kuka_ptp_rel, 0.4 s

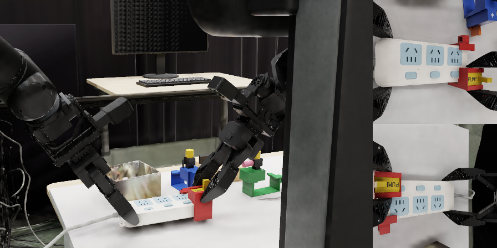R joints 3 -36 50 -110 13 27 39, 201 12 57, 3 65 -76, 100 -3 1, 38. L joints -21 59 -74 -99 10 10 -29, 231 152 24, -1 -57 -82, -100 2 0, 69. Camera -599 405 400, 89 -40 -21, -41 -91 0

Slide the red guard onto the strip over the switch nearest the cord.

R: PTP_REL {A1 -1.60, A2 4.13, A3 2.26, A4 1.26, A5 1.88, A6 3.11, A7 -0.10}
R: GRIP(0.0)
L: PTP_REL {A1 0.07, A2 0.00, A3 0.05, A4 0.11, A5 -0.10, A6 -0.18, A7 0.15}
L: GRIP(28.1)
